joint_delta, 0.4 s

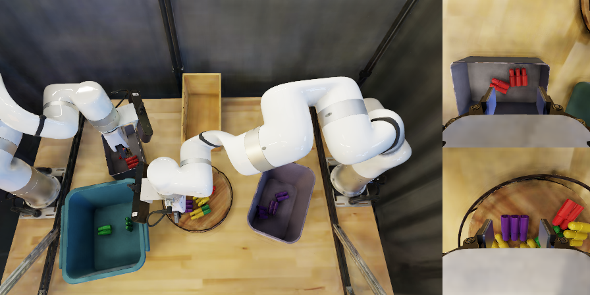R joints 201 -35 -196 84 10 50 2, -77 47 69, 0 0 -100, 100 0 0, 61. L joints -8 -22 27 26 12 45 -9, 110 231 123, 0 0 -100, -94 -34 0, 59. Camera -320 -88 991, 43 0 -90, -4 -100 -1

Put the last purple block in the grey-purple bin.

R498493502499502491499501 L500500500500500500500501
